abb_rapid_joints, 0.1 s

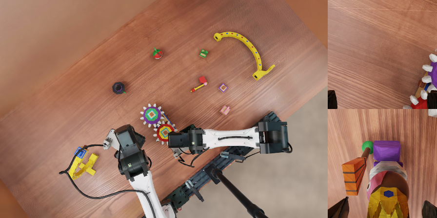R joints 54 97 64 -58 0 -28, 167 -15 85, -2 -1 -100, 99 -13 -2, 62. L joints -15 86 77 -65 -9 -36, 315 194 212, 33 8 -94, 38 -92 6, 67. Camera 253 65 1273, 7 -6 -100, -61 -79 0
T_ROB_R: MoveAbsJ [54.0,96.6,63.6,-57.7,0.0,-28.0], vmax, fine, tool0;
T_ROB_R: g_MoveTo 61.6;
T_ROB_L: MoveAbsJ [-15.2,85.6,77.2,-64.9,-9.3,-36.0], vmax, fine, tool0;
T_ROB_L: g_MoveTo 66.7;

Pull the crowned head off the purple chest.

T_ROB_R: MoveAbsJ [54.1,95.8,63.4,-57.3,0.5,-27.9], vmax, fine, tool0;
T_ROB_R: g_MoveTo 62.0;
T_ROB_L: g_MoveTo 66.2;
